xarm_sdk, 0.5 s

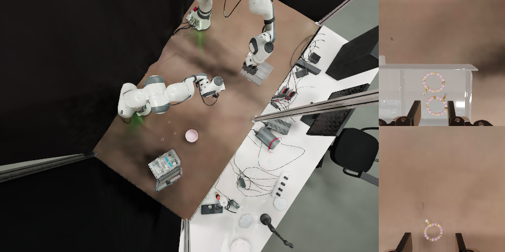R 474 -54 43, 0 -1 -100, 100 9 0, 51. L 626 319 86, 0 0 -100, -100 1 0, 33. Camera 500 -452 1294, -2 3 -100, 82 57 0
right.set_servo_cartesian([474.0, -53.8, 42.5, 179.8, 0.3, 95.3])
right.set_gripper_position(490)
left.set_servo_cartesian([625.6, 318.6, 85.9, 179.8, -0.1, -90.7])
left.set_gripper_position(322)

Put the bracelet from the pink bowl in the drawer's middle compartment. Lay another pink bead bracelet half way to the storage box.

right.set_servo_cartesian([473.1, -55.1, 61.6, 180.0, 0.3, 95.3])
right.set_gripper_position(480)
left.set_servo_cartesian([625.1, 318.5, 124.2, 179.7, 0.0, -90.6])
left.set_gripper_position(319)
